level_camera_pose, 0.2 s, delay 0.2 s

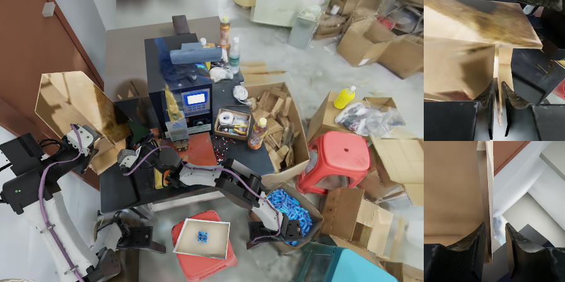R -295 627 421, -75 -44 49, 62 -73 29, 26. L -372 601 319, 31 51 80, 78 35 -52, 9. Camera 951, -1 87 50, 100 1 0
R426657355425456549562427529026 L407650330531551580578535448009

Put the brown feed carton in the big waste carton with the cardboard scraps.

R426658356424458550561427531000 L407650330531551580578535448000
